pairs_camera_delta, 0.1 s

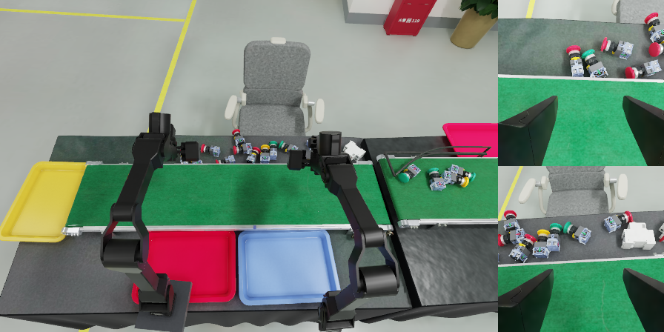R 209 -31 924, -6 -23 97, 100 5 8, 58. L -250 -43 927, -3 -2 100, 100 -4 3, 55. Camera 1001, 2 -54 -84

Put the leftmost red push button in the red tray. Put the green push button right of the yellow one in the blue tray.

R: position x=-29 y=-13 z=+61 rotation rx=-3.0 ry=-2.5 rz=+0.2 grip=-10 | L: position x=-8 y=-9 z=+56 rotation rx=-6.9 ry=-1.1 rz=-2.4 grip=-12
